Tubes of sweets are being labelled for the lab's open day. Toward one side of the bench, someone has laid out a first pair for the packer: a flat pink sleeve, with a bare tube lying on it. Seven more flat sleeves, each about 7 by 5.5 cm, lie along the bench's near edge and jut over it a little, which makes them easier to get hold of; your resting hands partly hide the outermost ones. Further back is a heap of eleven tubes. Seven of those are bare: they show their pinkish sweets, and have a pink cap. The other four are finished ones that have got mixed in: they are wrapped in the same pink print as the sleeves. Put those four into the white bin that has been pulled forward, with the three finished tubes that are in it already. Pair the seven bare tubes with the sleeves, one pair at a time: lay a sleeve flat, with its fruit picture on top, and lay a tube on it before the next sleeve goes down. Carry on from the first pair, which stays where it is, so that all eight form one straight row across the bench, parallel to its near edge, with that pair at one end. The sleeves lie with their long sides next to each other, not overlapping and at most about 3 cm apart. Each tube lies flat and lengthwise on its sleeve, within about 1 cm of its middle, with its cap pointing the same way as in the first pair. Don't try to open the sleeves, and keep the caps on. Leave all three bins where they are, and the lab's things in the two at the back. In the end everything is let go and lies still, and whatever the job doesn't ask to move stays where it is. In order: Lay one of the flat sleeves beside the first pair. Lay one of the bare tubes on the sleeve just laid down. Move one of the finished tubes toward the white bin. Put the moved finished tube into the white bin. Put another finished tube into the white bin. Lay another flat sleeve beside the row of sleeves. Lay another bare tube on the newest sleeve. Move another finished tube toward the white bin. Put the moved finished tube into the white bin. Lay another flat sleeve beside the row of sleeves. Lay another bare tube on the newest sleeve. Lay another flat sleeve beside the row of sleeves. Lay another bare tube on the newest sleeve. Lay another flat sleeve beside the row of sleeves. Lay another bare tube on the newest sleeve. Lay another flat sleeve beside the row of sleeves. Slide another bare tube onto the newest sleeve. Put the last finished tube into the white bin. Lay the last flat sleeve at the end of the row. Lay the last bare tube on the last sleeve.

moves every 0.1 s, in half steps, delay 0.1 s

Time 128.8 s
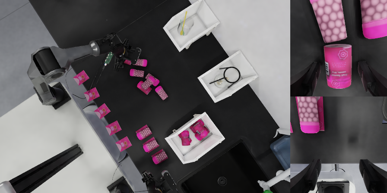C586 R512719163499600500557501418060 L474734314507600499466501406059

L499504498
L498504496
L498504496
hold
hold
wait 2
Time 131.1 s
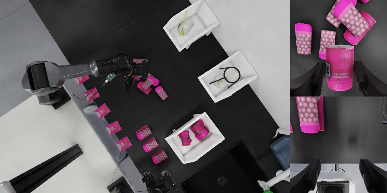C586 R512719163499600500557501418060 L488716282512599501510499401041

L571500353494426496490
L563528370496434500490
L558552383499440503490
L538572431502460505490
L520576471505478507490
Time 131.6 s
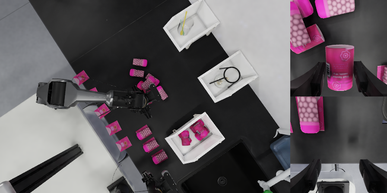C586 R512719163499600500557501418060 L500722255510599502549497413041

L509556500504492505490
L511534510
L509512511
L507500510
L503496512
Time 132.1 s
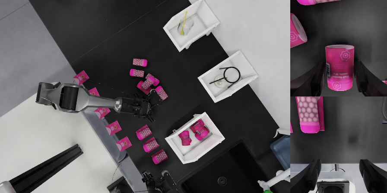C586 R512719163499600500557501418060 L501733252506600503554499416041

L503494512
L503494512
L503494512
L502494510
L503494507
L502494504
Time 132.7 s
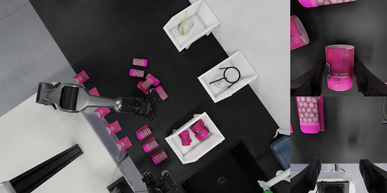C586 R512719163499600500557501418060 L501733253507600504554500416041

L501496502
L502496499
L502496499
L500496500
hold
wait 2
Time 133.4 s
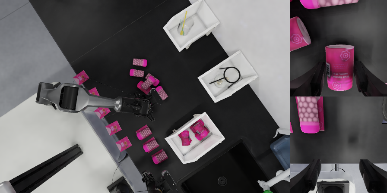C586 R512719163499600500557501418060 L501733253507600504554500416041

hold
hold
L500500500500500500514
L500500500500500500512
R499500518 L500490500500500500507
R496500537501500497500 L500480500
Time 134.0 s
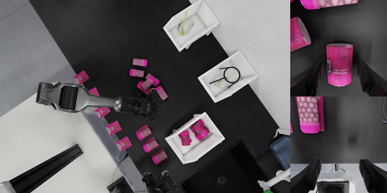C586 R512719164499600500558501418060 L502733253507600504554500416052

R489498579505500496500 L499456503501504497500
R485498616506502493500 L499434507499508494500
R483496641508504492500 L498416531502530490500
R481494652509506492500 L500406555505552487500
R480492655509506492500 L502418574507572486500
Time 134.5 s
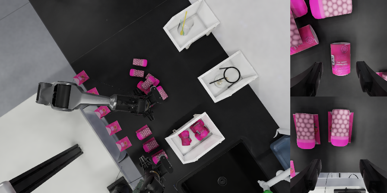C586 R509719183502600502559500419060 L502721256513599504547498412052

R479492657509504492500 L500436581510580487500
R479490657510504489500 L500454581510584489500
R481488657510504489500 L501462578512584488500
R481484657512504488500 L504462575513584485500
R481478657513502490500 L506458574513584485500
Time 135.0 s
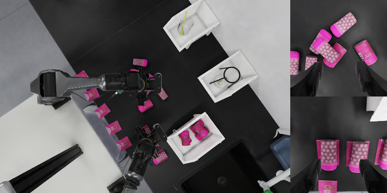C586 R504720220508600505557500418060 L502707276524597501488504401052

R481474652511502491500 L510460572514582483500
R482470650511502491500 L512460571515582480500
R486468617509502492500 L513468569517582479500
R490466587509502492500 L513476569517580479500
R496462545509500492500 L514490553512564482500
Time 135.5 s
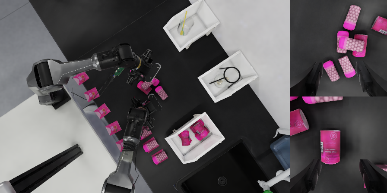C586 R500723247511599507557500418060 L501700293531595497442517421052

R504458520510500493500 L515502535509550485500
R507454506508500494500 L516510512502528490500
R508452503511500495500 L518510496497514493500
R508454503511500495500 L520508491493504494500
R508454503511500495500 L519508489493502494500
